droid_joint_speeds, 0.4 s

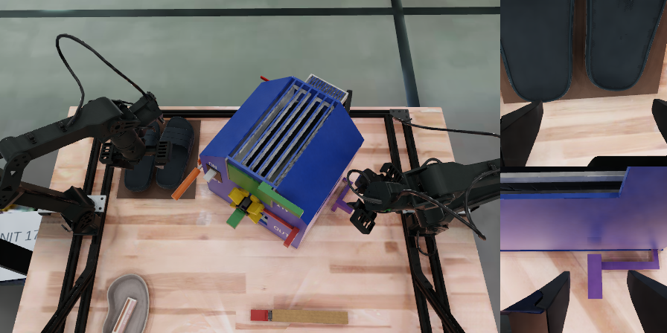R joints 10 49 39 -55 22 40, 32 -258 139, 30 45 -84, 82 -57 -1, 40. L joints 43 75 55 -67 5 -46, 130 286 120, -3 -10 -99, -2 -99 10, 79. Camera -299 -2 1020, 43 1 -90, 1 -100 -1

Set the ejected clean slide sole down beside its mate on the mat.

done
